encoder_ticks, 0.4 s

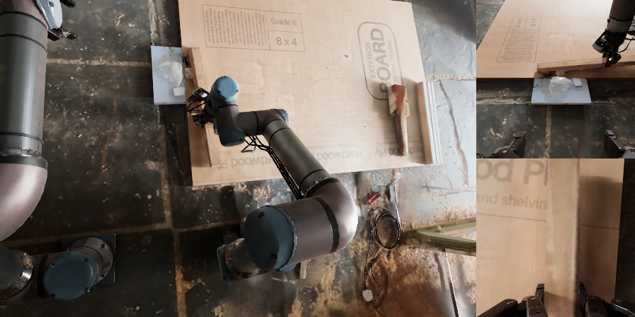R joints 98 -72 116 -129 -90 -1, 473 -106 49, -7 -1 -100, -16 99 0, 40. L joints 92 -65 72 -98 -128 270, 672 300 312, 3 -61 -79, -100 -5 0, 88. Camera 181 101 1122, 14 -29 -95, -5 -96 28
3162,1230,3363,580,1025,2037,40,3097,1310,2869,938,588,5118,88

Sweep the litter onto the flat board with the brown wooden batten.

3207,1242,3344,587,1031,2114,0,3097,1310,2869,938,588,5118,88
